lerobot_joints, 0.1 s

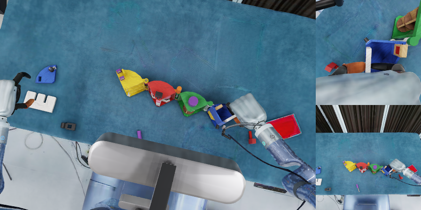R joints 44 -61 7 -85 -103 38 12, 418 -229 124, -9 14 -99, 71 71 3, 8, tips 4 104 102, -8 114 130, -13 79 74, -29 85 66, -47 88 59. L joints -7 -58 -2 -105 72 87 6, 332 441 224, 46 -38 -80, 89 24 40, 65, tips 1 90 126, 14 148 136, 23 76 92, 36 81 76, 55 87 71. Camera 216 -5 1103, 18 4 -98, 23 -97 0
{"right_j1.pos": 44.5, "right_j2.pos": -60.9, "right_j3.pos": 6.9, "right_j4.pos": -84.6, "right_j5.pos": -103.2, "right_j6.pos": 37.9, "right_j7.pos": 12.4, "right_grip.pos": 8, "right_thumb_x.pos": 4.1, "right_thumb_y.pos": 104.1, "right_thumb_z.pos": 102.2, "right_index_x.pos": -7.5, "right_index_y.pos": 114.4, "right_index_z.pos": 130.2, "right_middle_x.pos": -12.9, "right_middle_y.pos": 78.7, "right_middle_z.pos": 73.8, "right_ring_x.pos": -28.9, "right_ring_y.pos": 84.6, "right_ring_z.pos": 65.7, "right_little_x.pos": -46.6, "right_little_y.pos": 87.7, "right_little_z.pos": 59.0, "left_j1.pos": -7.0, "left_j2.pos": -57.9, "left_j3.pos": -1.6, "left_j4.pos": -105.5, "left_j5.pos": 72.0, "left_j6.pos": 87.0, "left_j7.pos": 5.8, "left_grip.pos": 62, "left_thumb_x.pos": 0.5, "left_thumb_y.pos": 89.9, "left_thumb_z.pos": 126.4, "left_index_x.pos": 13.6, "left_index_y.pos": 147.9, "left_index_z.pos": 135.9, "left_middle_x.pos": 22.9, "left_middle_y.pos": 76.0, "left_middle_z.pos": 91.6, "left_ring_x.pos": 36.4, "left_ring_y.pos": 81.4, "left_ring_z.pos": 75.6, "left_little_x.pos": 54.8, "left_little_y.pos": 87.2, "left_little_z.pos": 71.4}

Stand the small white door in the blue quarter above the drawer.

{"right_j1.pos": 44.3, "right_j2.pos": -61.4, "right_j3.pos": 6.9, "right_j4.pos": -84.2, "right_j5.pos": -103.0, "right_j6.pos": 37.8, "right_j7.pos": 12.2, "right_grip.pos": 0, "right_thumb_x.pos": 4.1, "right_thumb_y.pos": 104.1, "right_thumb_z.pos": 102.3, "right_index_x.pos": -7.5, "right_index_y.pos": 114.2, "right_index_z.pos": 130.2, "right_middle_x.pos": -12.9, "right_middle_y.pos": 78.7, "right_middle_z.pos": 73.8, "right_ring_x.pos": -28.9, "right_ring_y.pos": 84.6, "right_ring_z.pos": 65.7, "right_little_x.pos": -46.6, "right_little_y.pos": 87.7, "right_little_z.pos": 58.8, "left_j1.pos": -7.0, "left_j2.pos": -57.9, "left_j3.pos": -1.6, "left_j4.pos": -105.4, "left_j5.pos": 72.1, "left_j6.pos": 87.1, "left_j7.pos": 5.8, "left_grip.pos": 69, "left_thumb_x.pos": 0.5, "left_thumb_y.pos": 90.0, "left_thumb_z.pos": 126.3, "left_index_x.pos": 13.6, "left_index_y.pos": 147.4, "left_index_z.pos": 136.0, "left_middle_x.pos": 22.8, "left_middle_y.pos": 76.0, "left_middle_z.pos": 91.5, "left_ring_x.pos": 36.4, "left_ring_y.pos": 81.4, "left_ring_z.pos": 75.5, "left_little_x.pos": 54.8, "left_little_y.pos": 87.2, "left_little_z.pos": 71.4}
